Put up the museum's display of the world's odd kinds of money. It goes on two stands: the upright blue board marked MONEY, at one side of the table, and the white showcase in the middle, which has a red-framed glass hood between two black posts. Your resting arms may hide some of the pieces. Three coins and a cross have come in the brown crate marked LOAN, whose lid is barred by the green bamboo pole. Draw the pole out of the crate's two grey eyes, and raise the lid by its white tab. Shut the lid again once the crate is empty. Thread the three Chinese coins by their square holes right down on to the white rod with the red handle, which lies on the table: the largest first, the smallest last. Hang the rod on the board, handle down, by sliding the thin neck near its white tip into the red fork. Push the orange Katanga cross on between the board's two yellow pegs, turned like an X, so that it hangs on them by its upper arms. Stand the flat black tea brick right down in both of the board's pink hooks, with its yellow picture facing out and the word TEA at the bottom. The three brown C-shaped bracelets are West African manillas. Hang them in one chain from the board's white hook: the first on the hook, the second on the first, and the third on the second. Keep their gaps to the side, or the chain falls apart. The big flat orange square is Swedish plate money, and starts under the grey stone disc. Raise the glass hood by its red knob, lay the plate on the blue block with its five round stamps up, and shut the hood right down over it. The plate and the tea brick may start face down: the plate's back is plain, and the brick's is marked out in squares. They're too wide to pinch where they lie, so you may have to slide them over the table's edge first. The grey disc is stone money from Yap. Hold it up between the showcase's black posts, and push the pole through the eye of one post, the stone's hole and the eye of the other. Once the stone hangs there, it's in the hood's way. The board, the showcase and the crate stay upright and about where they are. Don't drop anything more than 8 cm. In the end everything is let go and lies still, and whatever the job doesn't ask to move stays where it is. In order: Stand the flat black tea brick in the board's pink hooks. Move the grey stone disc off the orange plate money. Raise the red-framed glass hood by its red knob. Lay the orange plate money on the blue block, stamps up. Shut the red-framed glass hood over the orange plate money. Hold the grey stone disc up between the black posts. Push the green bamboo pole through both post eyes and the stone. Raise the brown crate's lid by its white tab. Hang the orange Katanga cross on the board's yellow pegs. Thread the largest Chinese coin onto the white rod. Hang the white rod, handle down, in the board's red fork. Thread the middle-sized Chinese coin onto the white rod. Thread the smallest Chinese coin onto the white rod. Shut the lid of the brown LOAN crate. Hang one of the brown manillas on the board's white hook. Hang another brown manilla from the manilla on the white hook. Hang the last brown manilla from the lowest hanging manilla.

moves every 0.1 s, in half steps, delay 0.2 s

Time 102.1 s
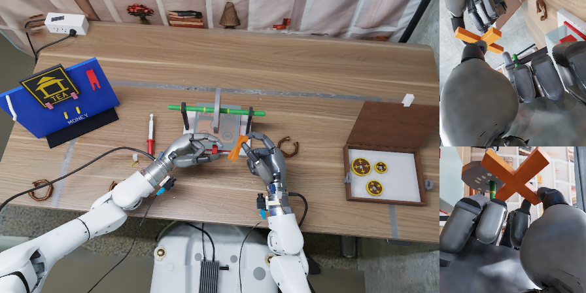C567 R517703339416464542474459413015e558702199 L498717337597497477523539589031e393682252

R496498498
R496498498
R496498498
hold
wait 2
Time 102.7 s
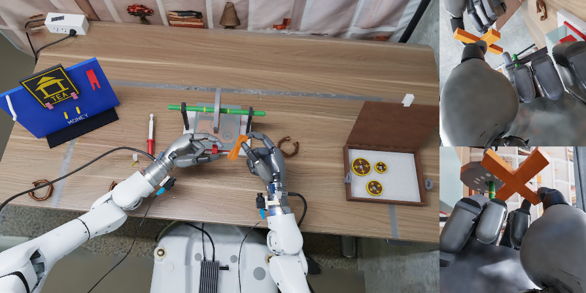C567 R516702339417464542474459413015e557702199 L498717337597497477523539589031e393682253

hold
L518496497
L536496494498502502500
L546494492
L542492492
L528496493
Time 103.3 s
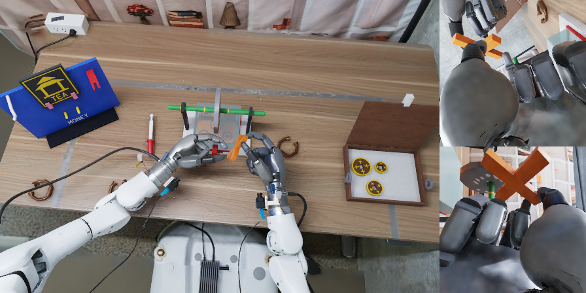C567 R516702339417464542474459413015e557702199 L503717337597498476523540589031e394683253

L516498495
L506500500500500500467
L504500500500500500467
L502500500500500500488
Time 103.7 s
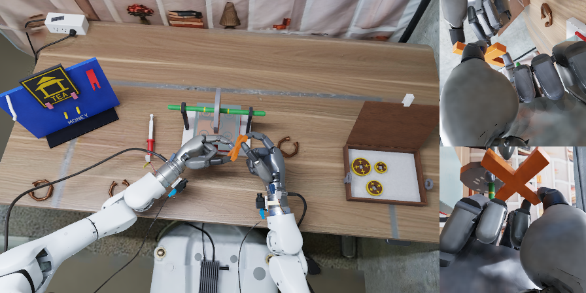C567 R516702339417464542474459412015e557702199 L507716336597497476523540589015e395684254

L502500500500502500488
L502500500500502500488
hold
hold
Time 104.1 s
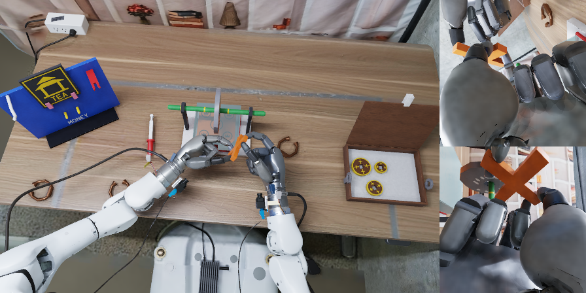C567 R516702339417464542474459413015e557702199 L507716336597497475524540589015e395684254

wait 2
R498500500500500500529
R498498500500500500529
R498500500500500500519
hold
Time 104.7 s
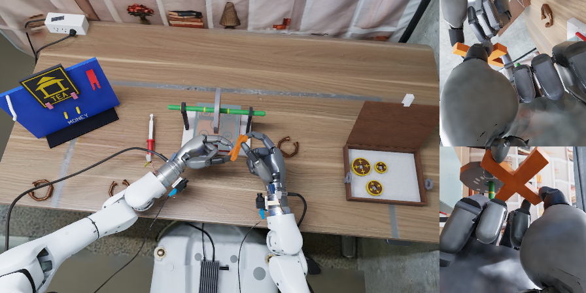C567 R516702339417464542474459412035e557702199 L507716335597497475524540589015e395684254

R518510493
R533516484
R563526477500500494500
R581532472499498488500
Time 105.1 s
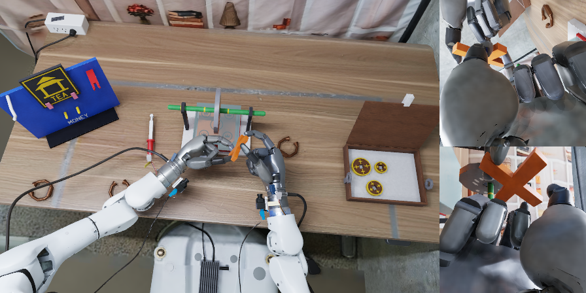C567 R518703337417463541475459412038e560702198 L507716335597497475524540589015e395684254

R595526486500492466508 L484504501508504510490
R598518499500486446508 L470508503517508519490
R604504507503484440510 L450512508529514531490
R600500507505482440508 L438512511538520536490
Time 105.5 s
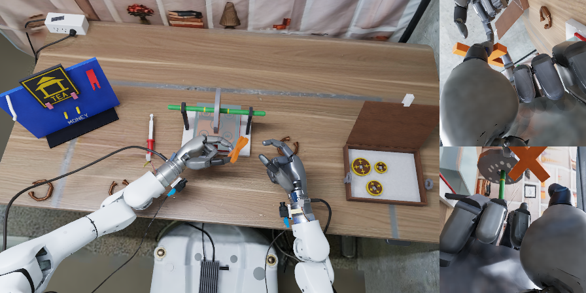C567 R534708334408482535473465410044e573698197 L505718335596505472525536590015e393681255

R598504507503482440506 L431510517540520538490
R601504509503484440500 L429510519540520540490
R601508511503484440500 L429508519538520540490
R599512511503484440500 L429506521538520540490
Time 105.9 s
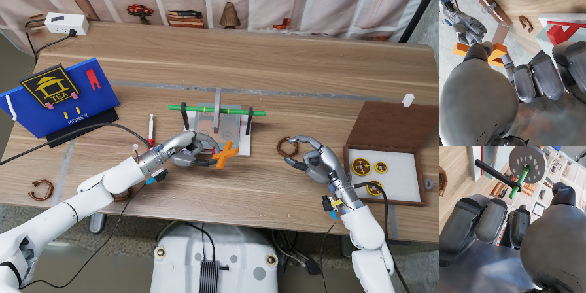C567 R552710334405522521474478406053e593688201 L493722335584539463532519593015e388674259

R601516511503484440500 L429504525538522540490
R599520511503484440500 L429502529538522540490
R599526511503484440500 L428500535538520540490
R597528512503482442500 L430498535536520540490
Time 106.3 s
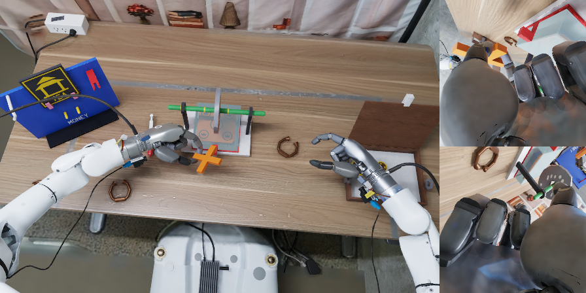C567 R573716335424565509481491402053e607676210 L477726338558575467545505589015e384665263

R597536512503482442500 L430498537534522542490
R593542512503482442500 L430496537534524542490
R591548510503482442507 L428494541536524540490
R591548510503482442507 L426494541534522540490
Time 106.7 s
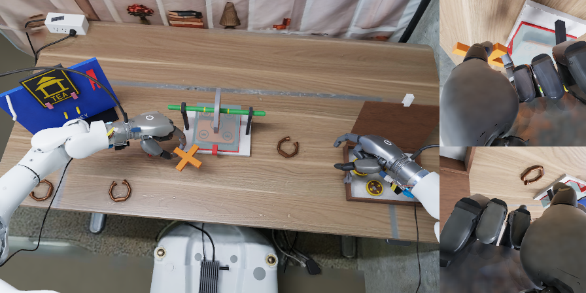C567 R589724336453588502491498400053e612669217 L464728343530593478558501581015e383659266

R589548510503482444510 L426492541532522543490
R587548510503482444508 L428492539532524543490
R570540509502486454507 L428490539530526543490
R552528506500488466505 L426490537528526543490
